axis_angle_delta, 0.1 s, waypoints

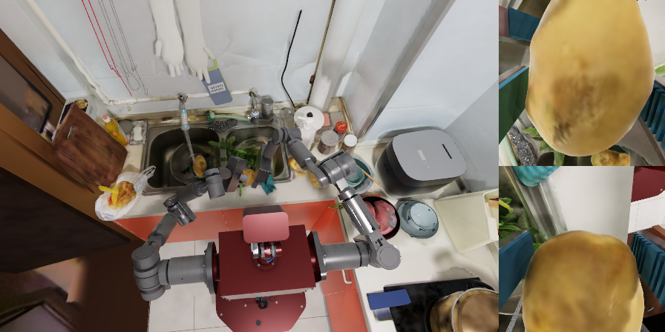R 401 -9 294, -13 30 -95, -97 17 19, 68. L 416 39 315, 35 -39 -85, -74 45 -51, 67. Camera -123 44 1408, 47 -3 -88, -8 -100 -1

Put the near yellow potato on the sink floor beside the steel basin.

right position: 0.0 0.0 0.0; rotation: 0.60 0.31 0.74 0.6; gripper: 5.7
left position: 0.0 0.0 0.0; rotation: -0.62 -0.09 -0.78 0.3; gripper: 4.8
